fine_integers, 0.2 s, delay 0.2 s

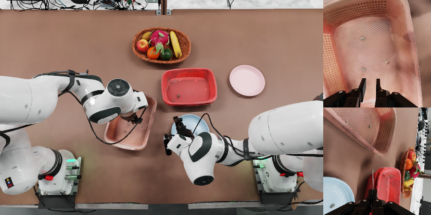R 190 -46 136, 79 21 -58, 55 15 82, 4. L 195 172 108, -2 1 -100, -44 -90 0, 22. Camera -89 23 1049, 35 0 -94, -1 -100 0
18967,-4597,13589,14425,18923,9796,418,19456,17175,10804,-30515,7124,327,2169

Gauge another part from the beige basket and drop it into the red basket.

18960,-4595,13589,14420,18936,9792,0,16090,21478,7933,-30913,5551,-40,2095
